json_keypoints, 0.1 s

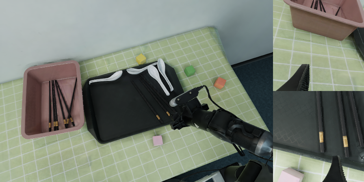R 269 -187 113, 46 13 -88, 18 -98 -5, 50. L 172 271 141, 91 -15 -38, -6 -97 25, 100. Camera 154 21 758, 36 -13 -92, -35 -94 0
{"right": {"points": [213.5, -202.8, 218.8, 262.2, -152.9, 115.0, 274.9, -222.1, 111.6]}, "left": {"points": [63.1, 289.0, 187.0, 168.9, 212.6, 156.2, 176.1, 328.4, 126.4]}}

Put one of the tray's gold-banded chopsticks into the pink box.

{"right": {"points": [231.5, -180.9, 205.8, 273.0, -133.8, 97.7, 286.9, -202.6, 95.9]}}
